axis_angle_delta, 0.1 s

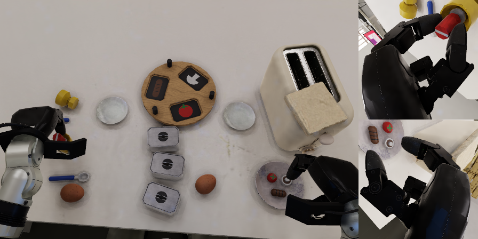R 192 -236 115, -4 26 -96, 99 16 0, 39, tips 4 61 132, 1 110 128, -40 44 61. L 293 299 62, 0 0 -100, -100 -2 0, 19, tips -2 -75 129, -2 -99 132, -41 -42 56. Camera 50 -8 677, 45 3 -89, 6 -100 0

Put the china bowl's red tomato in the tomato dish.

right rotation: 0.61 0.18 0.77 0.1; gripper: 3.6; thumb: 0.0 -0.1 0.0; index: 0.0 0.1 0.0
left position: 0.1 -0.2 0.2; rotation: -0.24 0.44 -0.87 0.8; gripper: 0.0; index: 0.0 0.0 0.0
